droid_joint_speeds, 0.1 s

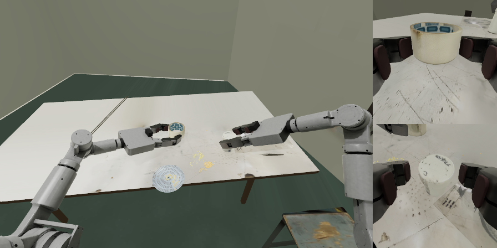R joints -61 72 99 -98 54 95 -42, 693 -202 77, 51 57 -65, 74 -67 0, 101. L joints -117 -94 97 -74 -61 54 62, 795 71 24, 55 -79 -26, -82 -57 -1, 78. Torso joints 169. Base. Camera 59 2 660, 79 0 -62, 0 -100 -1

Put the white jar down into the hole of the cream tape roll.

[0.00, -0.02, 0.02, 0.02, 0.02, 0.00, -0.02, 0.20, 0.00, 0.00, 0.00, 0.00, 0.00, 0.00, 0.00, 0.38, 0.000, 0.000, 0.000, 0.00]
